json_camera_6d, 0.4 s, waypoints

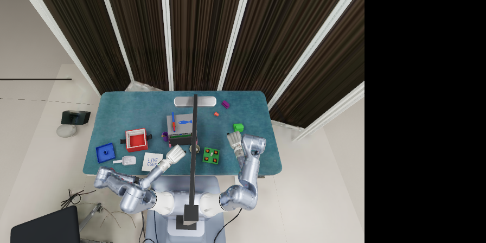R 333 137 1278, -5 37 93, -31 -89 34, 97, tips -29 72 129, -37 155 134, -34 78 77, -48 82 65, -65 81 58. L -19 216 1260, 15 22 96, 77 -63 3, 38, tips -5 96 120, 12 124 147, 13 81 72, 32 79 72, 49 80 66. Camera 1347, 0 -48 -88
{"right": {"position": [0.333, 0.137, 1.278], "rotation": [-0.949, 0.272, -0.161, -0.312, -0.887, 0.340], "gripper": 0.097, "thumb": [-0.029, 0.072, 0.129], "index": [-0.037, 0.155, 0.134], "middle": [-0.034, 0.078, 0.077], "ring": [-0.048, 0.082, 0.065], "little": [-0.065, 0.081, 0.058]}, "left": {"position": [-0.019, 0.216, 1.260], "rotation": [-0.617, -0.740, 0.267, 0.773, -0.634, 0.029], "gripper": 0.038, "thumb": [-0.005, 0.096, 0.120], "index": [0.012, 0.124, 0.147], "middle": [0.013, 0.081, 0.072], "ring": [0.032, 0.079, 0.072], "little": [0.049, 0.080, 0.066]}}

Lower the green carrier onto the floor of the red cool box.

{"right": {"position": [0.429, 0.151, 1.259], "rotation": [-0.941, 0.292, -0.169, -0.335, -0.865, 0.372], "gripper": 0.104, "thumb": [-0.029, 0.072, 0.129], "index": [-0.037, 0.155, 0.134], "middle": [-0.034, 0.078, 0.077], "ring": [-0.048, 0.082, 0.064], "little": [-0.065, 0.081, 0.058]}, "left": {"position": [0.080, 0.212, 1.286], "rotation": [-0.432, -0.829, 0.355, 0.896, -0.440, 0.062], "gripper": 0.040, "thumb": [-0.005, 0.097, 0.119], "index": [0.012, 0.124, 0.147], "middle": [0.013, 0.081, 0.072], "ring": [0.032, 0.079, 0.072], "little": [0.049, 0.080, 0.066]}}
